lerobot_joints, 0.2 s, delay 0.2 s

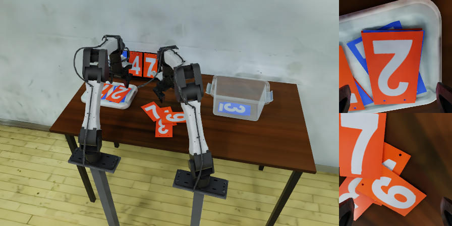R joints 32 128 118 -78 1 -24, 376 0 105, 4 0 -100, 83 -56 3, 96. L joints 8 133 121 -79 0 19, 443 293 79, -2 0 -100, -19 -98 1, 96. Camera -619 -273 943, 71 19 -68, 26 -97 0
{"right_j1.pos": 32.0, "right_j2.pos": 127.7, "right_j3.pos": 117.9, "right_j4.pos": -78.2, "right_j5.pos": 1.0, "right_j6.pos": -24.1, "right_grip.pos": 98, "left_j1.pos": 8.1, "left_j2.pos": 133.0, "left_j3.pos": 121.0, "left_j4.pos": -79.1, "left_j5.pos": 0.2, "left_j6.pos": 19.0, "left_grip.pos": 98}

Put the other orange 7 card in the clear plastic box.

{"right_j1.pos": 37.5, "right_j2.pos": 135.3, "right_j3.pos": 123.9, "right_j4.pos": -78.5, "right_j5.pos": 0.3, "right_j6.pos": -12.2, "right_grip.pos": 99, "left_j1.pos": 8.1, "left_j2.pos": 133.0, "left_j3.pos": 121.0, "left_j4.pos": -79.1, "left_j5.pos": 0.2, "left_j6.pos": 19.0, "left_grip.pos": 99}
